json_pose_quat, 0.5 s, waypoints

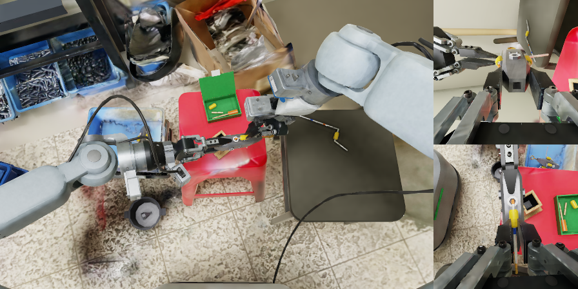R 403 -62 589, -10 46 -88, 98 21 0, 9. L 390 -9 567, 22 -95 -21, -5 21 -98, 29. Camera 154 3 1285, 31 1 -95, 0 -100 -1
{"right": {"position": [0.403, -0.062, 0.589], "rotation": [0.190, -0.610, -0.754, -0.152], "gripper": 0.009}, "left": {"position": [0.390, -0.009, 0.567], "rotation": [0.068, -0.089, 0.773, -0.624], "gripper": 0.029}}

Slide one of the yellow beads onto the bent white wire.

{"right": {"position": [0.402, -0.061, 0.588], "rotation": [0.191, -0.610, -0.754, -0.153], "gripper": 0.020}, "left": {"rotation": [0.069, -0.089, 0.773, -0.624], "gripper": 0.000}}
